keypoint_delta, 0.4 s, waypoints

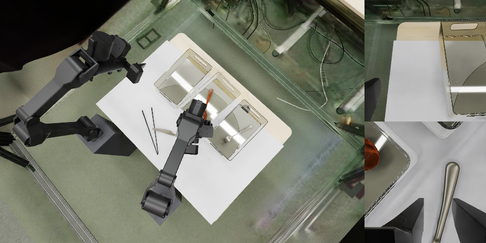R 49 885 119, 14 99 2, -9 4 -99, 22. L -177 705 383, 53 66 53, 71 0 -71, 86. Camera 983, 0 98 19, 100 0 0

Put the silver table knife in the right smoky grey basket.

R430509497510498497493500501 L500500500
